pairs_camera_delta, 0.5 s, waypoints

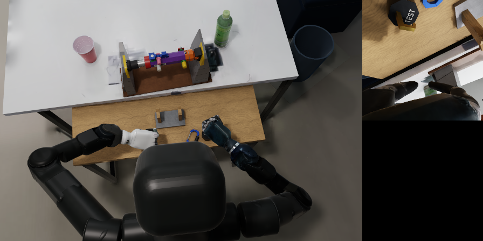R 125 1 1192, -2 -43 90, -92 -35 -19, 14, tips -20 100 155, -25 139 169, -25 101 110, -42 106 103, -57 111 98. L -125 83 1247, 20 -6 98, 90 41 -16, 35, tips 7 90 165, 4 139 181, 26 102 112, 42 102 104, 58 110 101. Camera 1219, -1 -33 -95

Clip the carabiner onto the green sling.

R: position x=+61 y=-3 z=+41 rotation rx=+15.7 ry=+14.4 rz=-20.1 grip=+6 thumb thumb_x=+0 thumb_y=+0 thumb_z=+0 index index_x=+0 index_y=+0 index_z=+0 | L: position x=-2 y=+0 z=+1 rotation rx=+0.5 ry=-0.9 rz=+0.3 grip=-3 thumb thumb_x=+0 thumb_y=+0 thumb_z=+0 index index_x=+0 index_y=+0 index_z=+0
